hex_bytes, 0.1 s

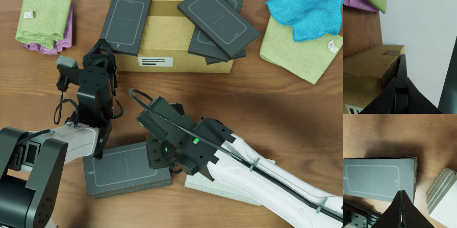R -20 758 195, -30 93 20, 95 26 18, 0. L -165 747 447, -7 19 98, 2 -98 19, 13. Camera 904, 0 94 35, 100 0 0

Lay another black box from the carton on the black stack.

800800800800800800FFF80783E7EC7F980980BFFF
